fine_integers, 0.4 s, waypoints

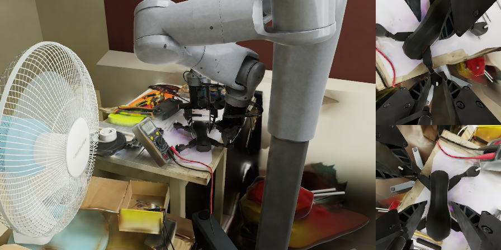R 272 -46 39, -12 23 -97, 89 45 0, 51. L 167 -17 31, 13 -5 -99, -35 -94 0, 24. Camera -40 890 603, 31 -82 -48, -93 -36 0
27189,-4599,3868,-15274,-24813,-1995,5108,16666,-1726,3147,30572,-5575,2196,2385

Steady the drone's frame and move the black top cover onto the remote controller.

28350,-5658,8530,-15534,-24646,-2050,4193,16693,-1718,3142,30573,-5579,2204,1533
